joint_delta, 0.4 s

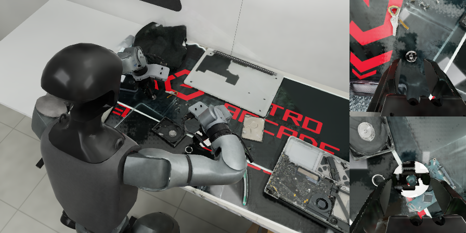R joints -60 -57 48 -6 24 63 51, 284 -156 21, 11 25 -96, 88 -47 -2, 64. L joints -80 33 -56 32 -5 51 -67, 358 84 32, 8 -28 -96, -96 -30 0, 36. Camera -205 -305 864, 50 26 -82, 47 -88 0

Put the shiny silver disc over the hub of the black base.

R488544478446517590453498 L500500500500500500500499
